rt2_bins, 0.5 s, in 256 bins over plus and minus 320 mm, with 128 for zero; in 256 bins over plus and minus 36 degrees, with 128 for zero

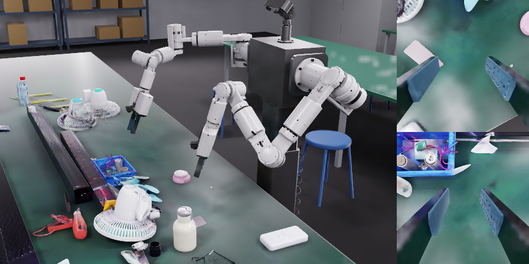R 587 -312 161, 36 3 -93, 9 -100 0, 40. L 449 199 157, 23 -14 -96, -50 -86 0, 63. Camera 991 1675 880, -32 -88 -34, -94 34 0

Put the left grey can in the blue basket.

0 115 115 132 127 137 127 149 128 128 128 128 128 128 84
